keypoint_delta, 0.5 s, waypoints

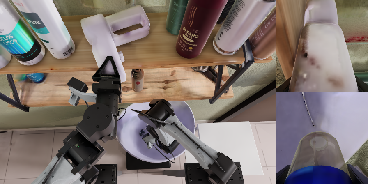R 110 1094 243, -8 80 60, -65 -50 58, 66. L -75 467 266, 2 0 100, 2 -100 0, 55. Camera 783, 0 93 38, 100 0 0

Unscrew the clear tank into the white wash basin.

R517563487503479516563523481 L499501499501469501497538498
